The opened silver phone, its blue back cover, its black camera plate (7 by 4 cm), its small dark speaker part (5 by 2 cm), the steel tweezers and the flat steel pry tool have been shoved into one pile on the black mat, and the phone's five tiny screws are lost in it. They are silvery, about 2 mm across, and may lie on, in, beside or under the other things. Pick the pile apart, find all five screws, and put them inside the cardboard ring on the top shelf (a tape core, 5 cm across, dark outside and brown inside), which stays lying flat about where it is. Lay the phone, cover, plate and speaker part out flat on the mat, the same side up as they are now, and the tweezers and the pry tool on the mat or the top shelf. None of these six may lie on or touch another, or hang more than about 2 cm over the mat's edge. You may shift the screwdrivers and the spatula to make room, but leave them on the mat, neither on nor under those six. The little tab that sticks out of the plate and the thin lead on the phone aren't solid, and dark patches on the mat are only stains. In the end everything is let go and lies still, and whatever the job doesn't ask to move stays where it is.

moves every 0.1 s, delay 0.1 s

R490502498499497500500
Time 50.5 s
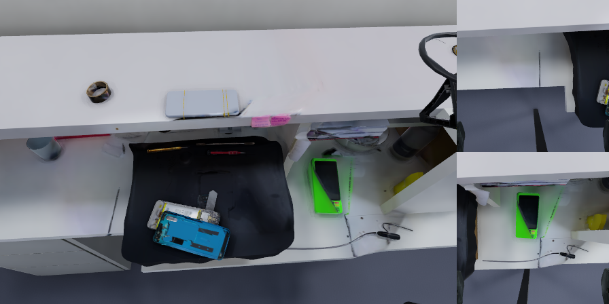C556 R587567316496588548600499509098 L408570299502589545600496504098

R480503496498493499500
R470507493496490499500
R466509491496490498500
R463512490496489498500
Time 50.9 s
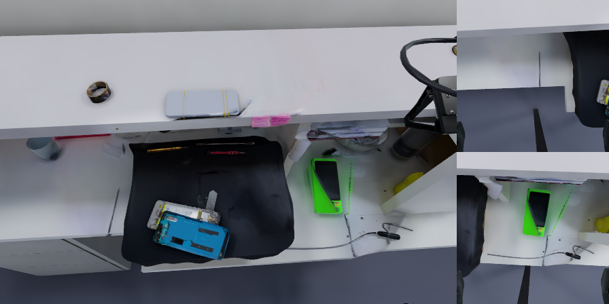C556 R579569315492589544598500519098 L408570299502589545600496504098

R460513488496489497500
R455515486496487497500
R450518486497486496500
R445523486497484495500
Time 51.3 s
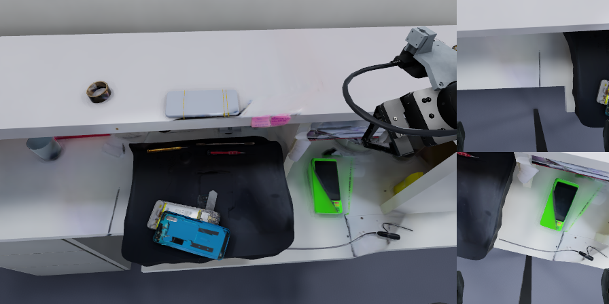C556 R563575311487593535593499537098 L408570299502589545600496504098

R441527486496483495500
R438534486495482494500
R435541487495482493500
R433545486495481491500
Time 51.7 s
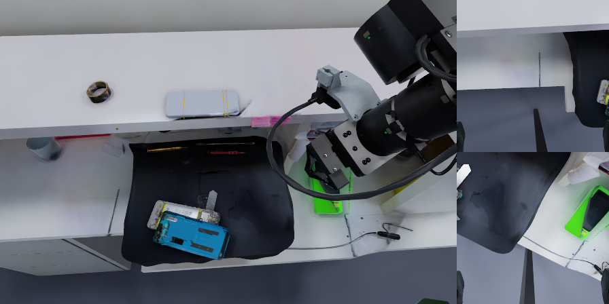C556 R540585306483595527581498559098 L408570299502589545600496504098

R433546485495480491500
R435547486496481491500
R437547487497481491500
R441543488498481492500
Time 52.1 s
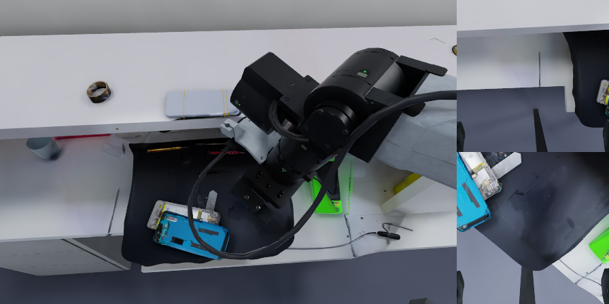C556 R516601300487598516562496578098 L408570299502589545600496504098

R441537491500482493500
R444529495502483496500
R447527496502483497500
R454524497502484497500
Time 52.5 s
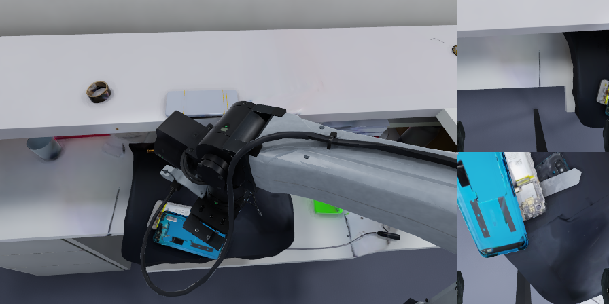C556 R497617295494599509545495589098 L408570299502589545600496504098

R457522498502485497500
R460520498503486498500
R462519498503487498500
R476518499502491498500
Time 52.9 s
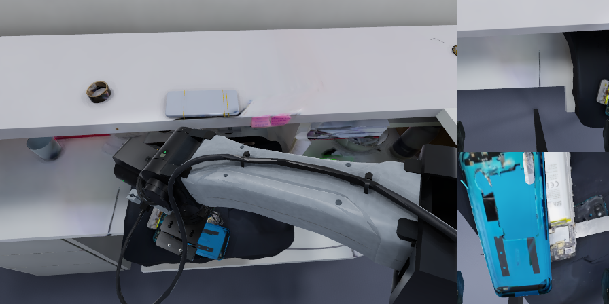C556 R485626292498600508532494595098 L408570299502589545600496504098

R488519500501494497500
R495515502500497497500
R495514503500498497500
R494509503
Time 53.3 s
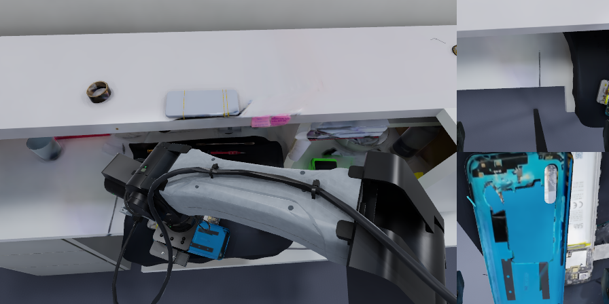C556 R482633291502600506527494596098 L408570299502589545600496504098

R494504503
R494500503
R494499503
R494499503
R494499503
R494499503
R495499503
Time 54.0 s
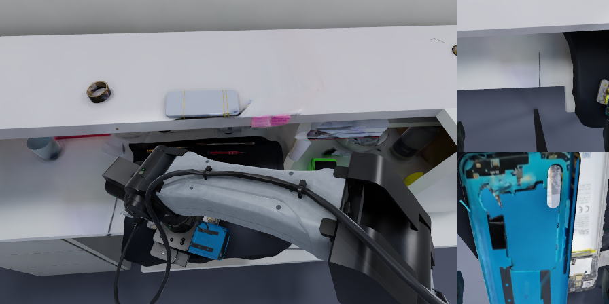C556 R482635291503600505527494596098 L408570299502589545600496504098

R496500502
R498500500
hold
hold
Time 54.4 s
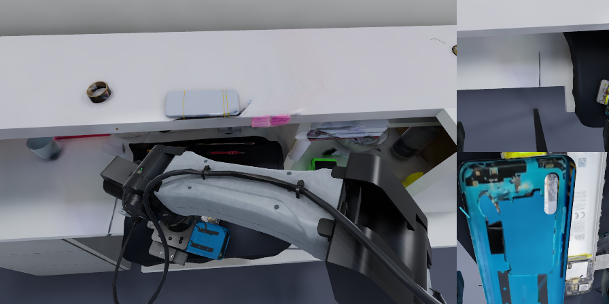C556 R481635292503600507526493596098 L408570299502589545600496504098

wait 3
R500502499498500498500
R500505497496500497500
R500508497496500497500
R502509496496500497500
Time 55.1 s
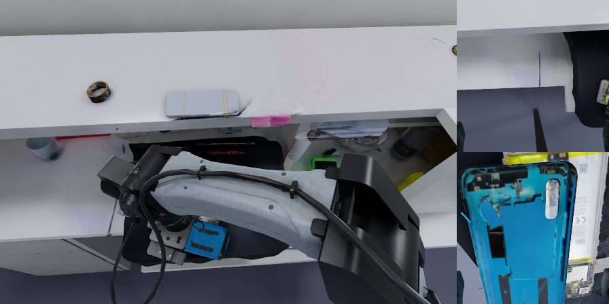C556 R480636292504600506525493597098 L408570299502589545600496504098

R502508496496500498500
R502507496497500498500
R502507497497501498500
R502508497497501498500
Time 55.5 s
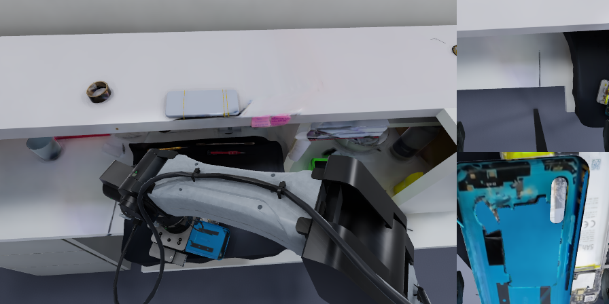C556 R481639292507600505525494597098 L408570299502589545600496504098

R502506497497501499500
R502503497497501499500
R502501497
R501500497
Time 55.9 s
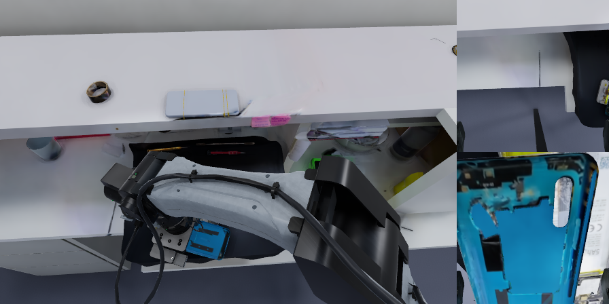C556 R481640292508600504525494597098 L408570299502589545600496504098

R501501497
R501501497
R501501498
hold
hold
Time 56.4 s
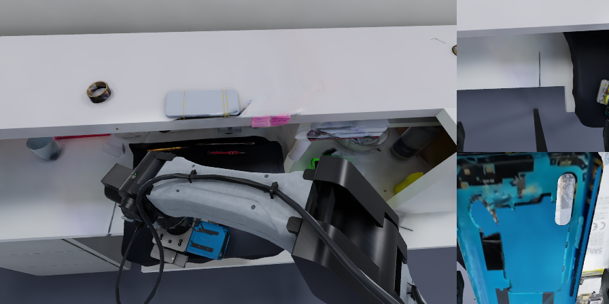C556 R481640291509600503525494597098 L408570299502589545600496504098

hold
hold
hold
hold
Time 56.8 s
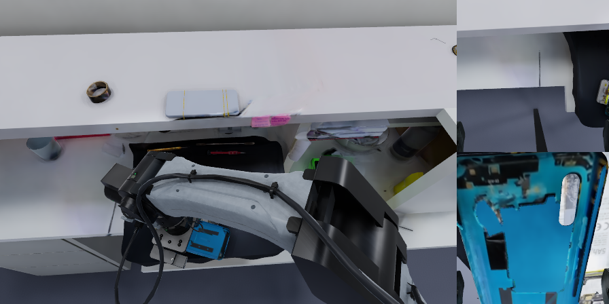C556 R481640291508600502525496597098 L408570299502589545600496504098

hold
R500500500500500500495
R500500500500500500495
R500500500500500500492
R500500500500500500492
R500500500500500500492
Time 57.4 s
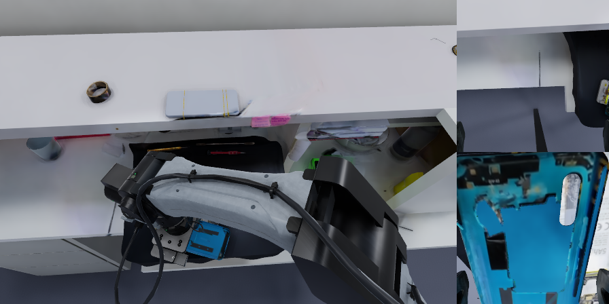C556 R481640291508600502525496597090 L408570299502589545600496504098

R500500500500500500492
R500500500500500500492
R500500500500500500492
R500500500500500500492
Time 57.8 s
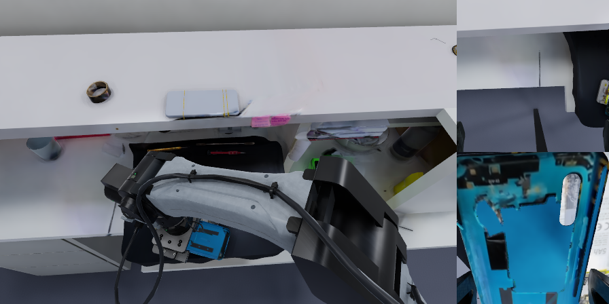C556 R481640291508600502525496597078 L408570299502589545600496504098

R500500500500500500492
R500500500500500500492
R500500500500500500492
R500500500500500500495
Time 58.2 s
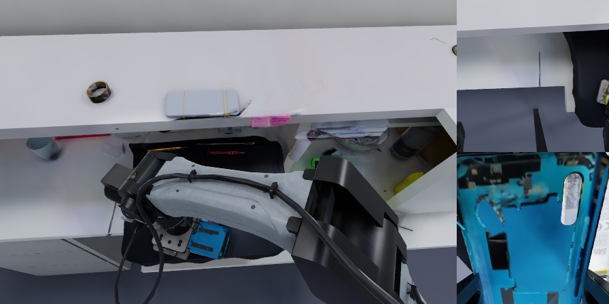C556 R481640291508600502525496597070 L408570299502589545600496504098

R500500500500500500495
R498490501500500500506
R496480502
R493475504
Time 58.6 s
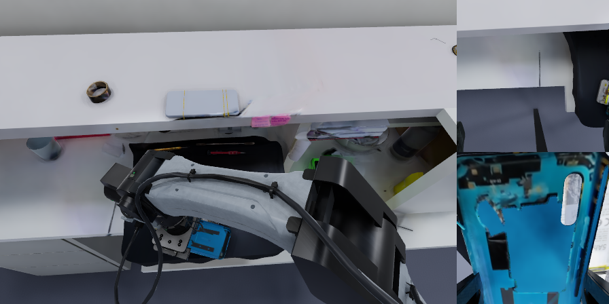C556 R482639291510599502525496597070 L408570299502589545600496504098

R492476504
R495484503
R497489502
R499495501
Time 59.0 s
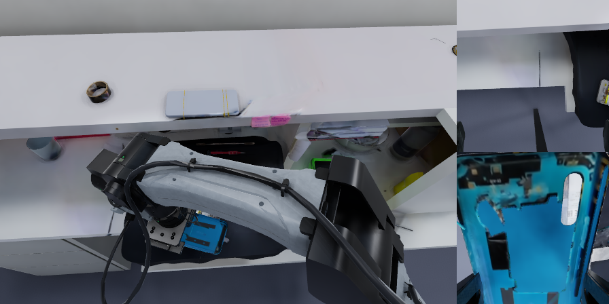C556 R479631291509600502525496597070 L408570299502589545600496504098

hold
hold
hold
R509500505500507502500
R518501510500515504500
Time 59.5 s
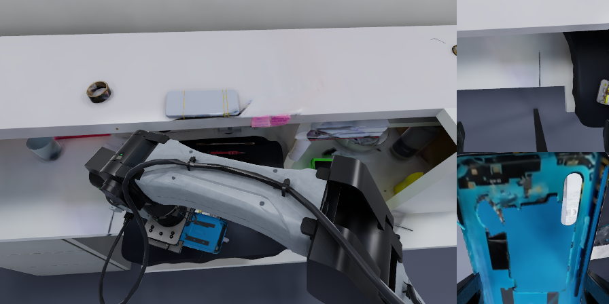C556 R479631292508600502525496597070 L408570299502589545600496504098

R535501517499527505500
R544492523500536508500
R550485528503545512500
R554485528504550513500
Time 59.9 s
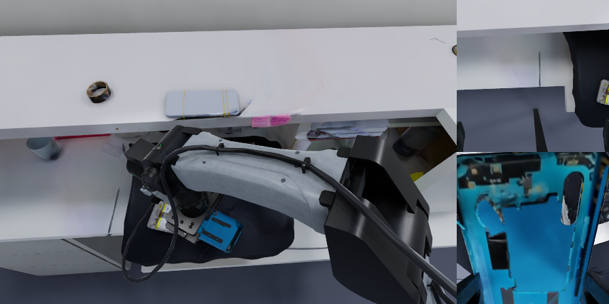C556 R490636298505600499550498587070 L408570299502589545600496504098

R555487524504550511500
R552490522503548509500
R542496517503540508500
R534502513504534507500
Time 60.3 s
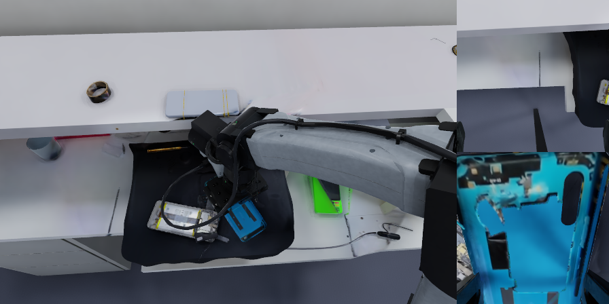C556 R508634308495600504585502552070 L408570299502589545600496504098

R523509503501521502500
R515513496497512498500
R509512495497506498500
R508515495497504497500
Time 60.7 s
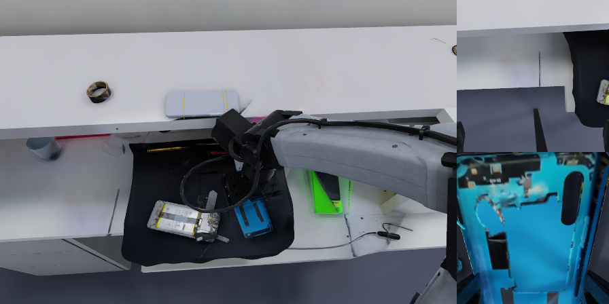C556 R515637311494600506594504533070 L408570299502589545600496504098

R508513495497503497500
R507509496498502498500
R506505497
R506504497
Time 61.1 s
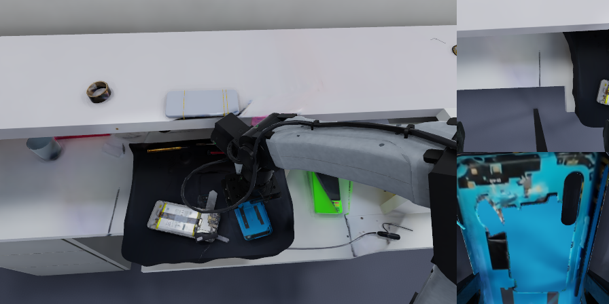C556 R515639310496600504595503532070 L408570299502589545600496504098

R506504497
R506504497
R505503498
R503501499
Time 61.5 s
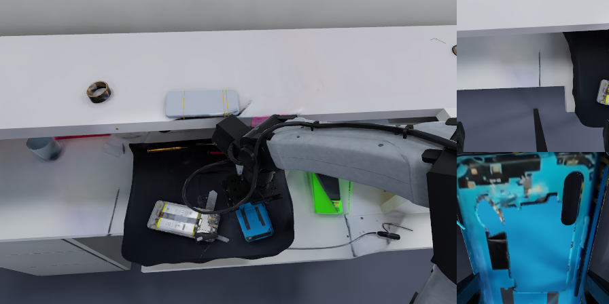C556 R516640310496600503595502531070 L408570299502589545600496504098

hold
hold
hold
hold
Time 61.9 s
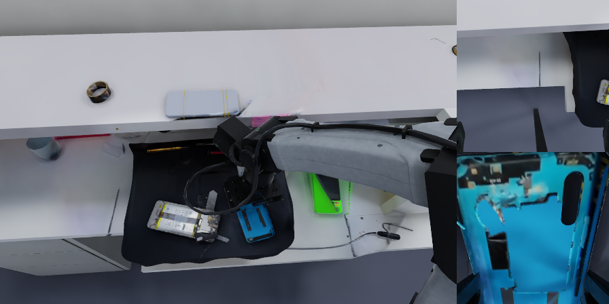C556 R517641309497600503595502530070 L408570299502589545600496504098

hold
R500498501
R500498501
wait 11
R500503499
R501506498499500498500
R502505498
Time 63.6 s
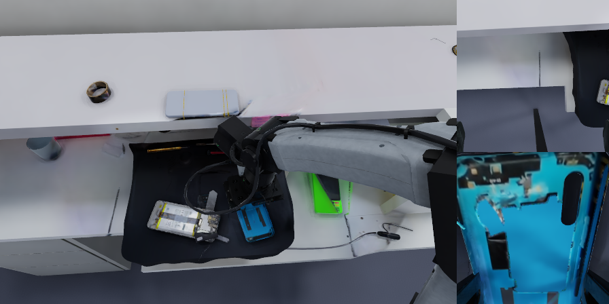C556 R517641309496600504595502530070 L408570299502589545600496504098

R502507497498500498500
R502510496497500497500
R503512495497500497500
R503515495496500496500
R504517494495500495500
R504520494495500495500
R504521493495500495500
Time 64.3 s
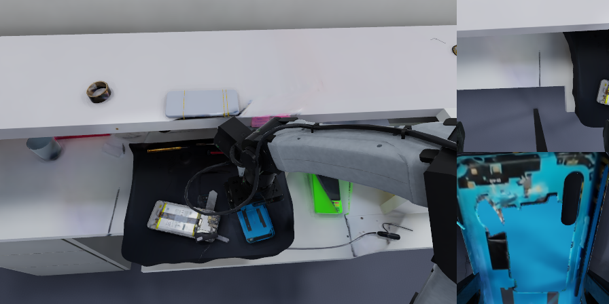C556 R517642309497600503595502530070 L408570299502589545600496504098

R505520493495500495500
R504517494495500495500
R504516494496500496500
R503514495496500496500
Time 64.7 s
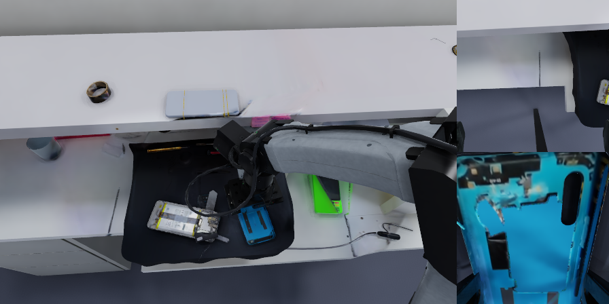C556 R518644309499600501595501530070 L408570299502589545600496504098

R503513495496500496500
R503513495497500496500
R502513496497500497500
R502510497497500497500
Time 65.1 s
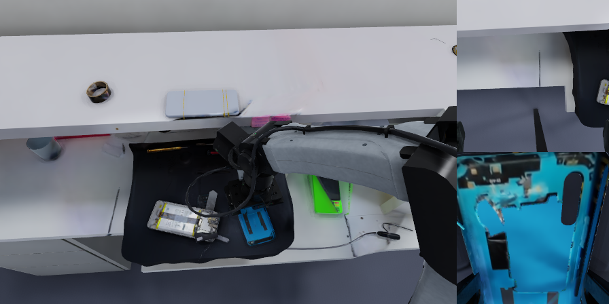C556 R518645308499600500595500530070 L408570299502589545600496504098

R500500500500500500500
R500500500
hold
hold
R501500499500500500514
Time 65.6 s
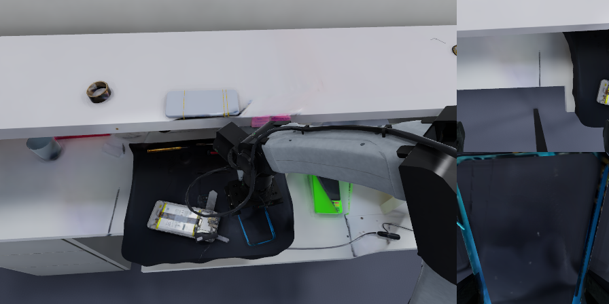C556 R518645308500600500595500530070 L408570299502589545600496504098

R501500499500500500512
R501501499499500500507
hold
hold
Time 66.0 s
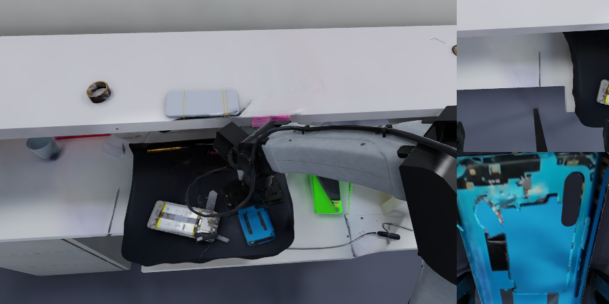C556 R518645308500600500595500530082 L408570299502589545600496504098

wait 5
R498489502503500502500 L510502499499505500493
R495478505506500504500 L520505498498510500493
R494470507508500506500 L530509496497515501489
R491462509509500508500 L535513494496518501492
R504462507507500507500 L542517491496522501489
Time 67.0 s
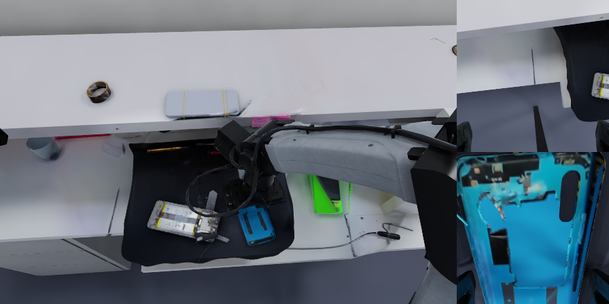C556 R518642309498600502595502530082 L414572299507591542600496494086

R518466503505500504500 L546519490497524502492
R537471499503500502500 L553524490497528503489
R547473497502498501500 L558529491497530503492
R560473495501497501500 L562537490497533504490
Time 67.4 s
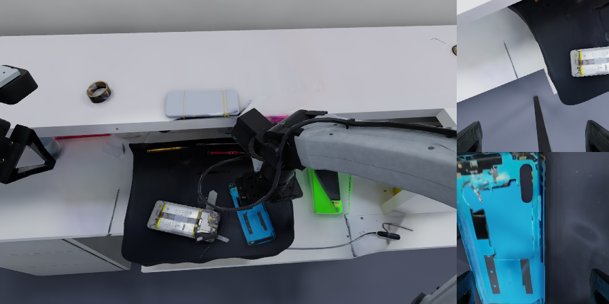C556 R527635308496600504596502527082 L431580297516593532594495466072

R567472495502496501500 L564543489496534505493
R572473494502495500500 L565549489496535506489
R572475494502493500500 L565554490495536507492
R565479494501492500500 L562557490495535508489
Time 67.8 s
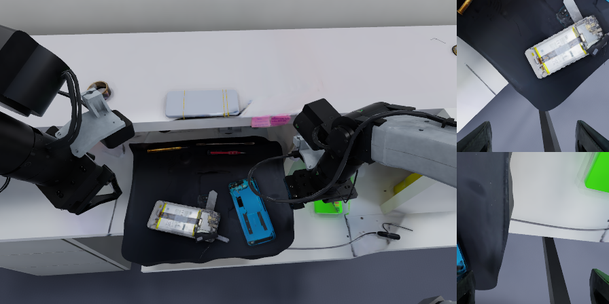C556 R552628306499600501597501523082 L454595295523595521574497432058

R559482495502491499500 L559557489496534508492
R546485497502490499500 L552553490498531507489
R539486497503491499500 L547550490498528507492
R523489500503492499500 L540543492499525506489
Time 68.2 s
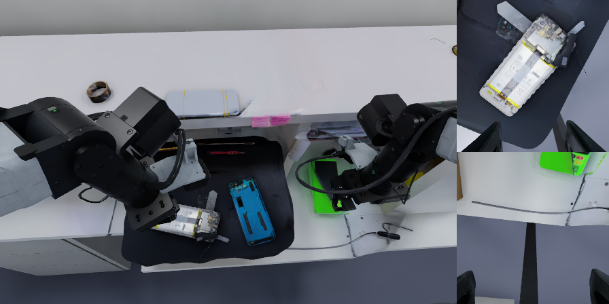C556 R572625303499600498597502523082 L474613294522597508545497411044

R510491501503493499500 L536540493499523506493
R502492502503494499500 L532534495500520505490
R502492503504496499500 L531530497501519504492
R502492503504497499500 L521523500500513503500
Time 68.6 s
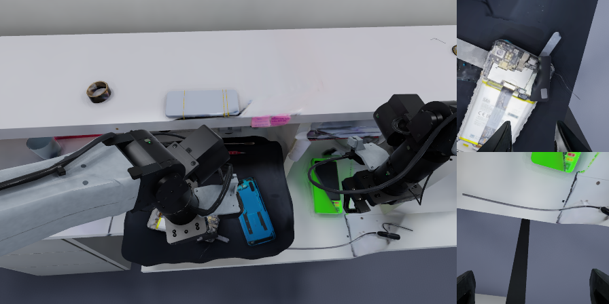C556 R576624303498600497596502528082 L485628291515599500523496403030

R502492503504498499500 L513518502500508503500
R502493503503499499500 L508512504500504502500
R502496502 L507509505500503501500
R501497502 L508504505
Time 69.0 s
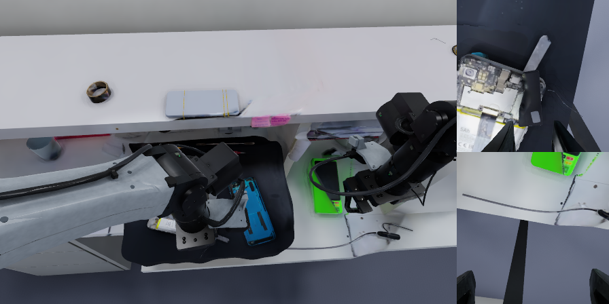C556 R576623303499600499595502530082 L487636289510599495516494402028

R501497502 L509501505
R500498502 L509499506
R500498502 L509498505
R500499502 L508498505
